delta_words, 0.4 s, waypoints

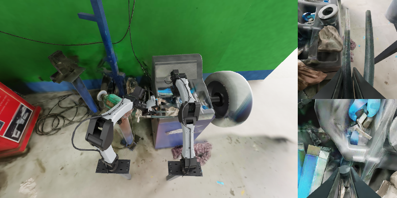R 226 739 616, 19 96 21, 35 13 -93, 16. L 45 697 433, 79 62 0, 1 -2 -100, 17. Camera 1676, 0 79 62, 100 0 0

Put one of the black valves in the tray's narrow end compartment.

R right 100 up 18 away 20 tipnear 2 ccw 30 tipright 14 close 16 L right 0 close 15
